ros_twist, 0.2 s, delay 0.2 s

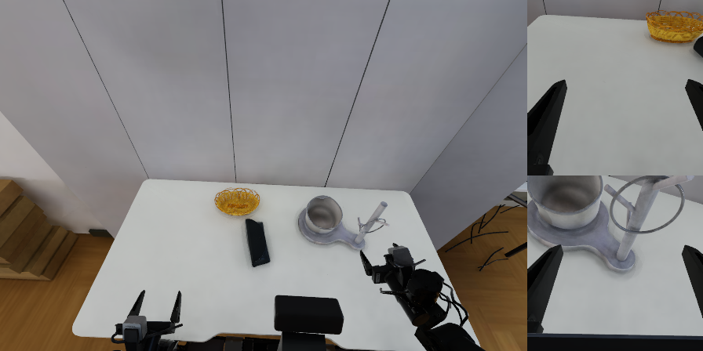R 269 -265 179, 94 13 -31, 20 -96 19, 96. L 122 339 120, 100 5 -4, 5 -100 5, 97. Camera -57 73 831, 67 1 -74, 6 -100 3

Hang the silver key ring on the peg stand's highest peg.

right_twist: {linear: {x: -0.003, y: -0.003, z: 0.000}, angular: {x: 0.01, y: -0.01, z: 0.00}}
right_gripper: {position: 0.097}
left_twist: {linear: {x: 0.000, y: 0.000, z: 0.000}, angular: {x: 0.00, y: 0.00, z: 0.00}}
left_gripper: {position: 0.097}
